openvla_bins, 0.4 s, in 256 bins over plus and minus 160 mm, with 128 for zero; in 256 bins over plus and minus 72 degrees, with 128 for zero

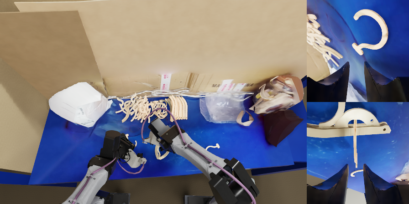R 129 200 874, 19 25 95, 23 -95 20, 22. L -143 167 904, 33 -16 93, -42 86 29, 22. Camera 921, 1 -42 -91

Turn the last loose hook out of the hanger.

128 131 138 128 128 128 65 119 126 87 127 127 127 65
